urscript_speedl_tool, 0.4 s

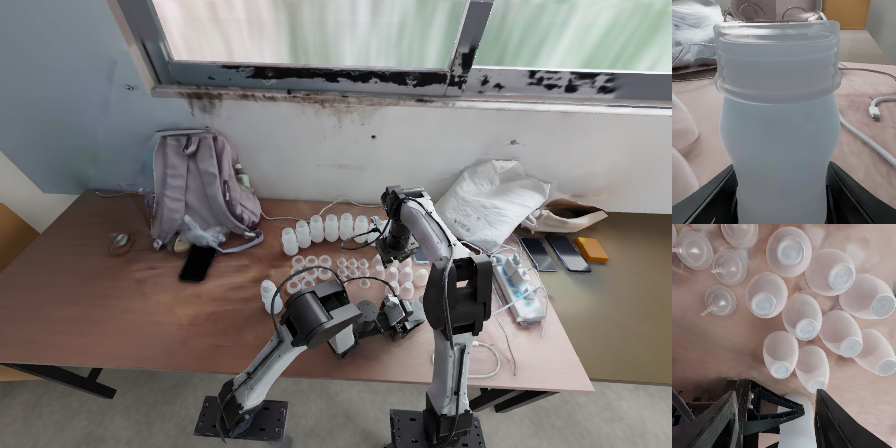R 163 669 463, 0 100 0, 92 1 40, 48. L 228 764 348, 95 9 29, 29 0 -96, 50. Camera 799, 0 74 68, 100 0 0

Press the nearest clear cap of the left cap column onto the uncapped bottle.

speedl(in_tool([0.041, -0.004, 0.063, 0.02, -0.06, -0.25]), a=5) # right
rq_move(132) # right
speedl(in_tool([0.000, 0.000, 0.000, 0.00, 0.00, 0.00]), a=5) # left
rq_move(233) # left
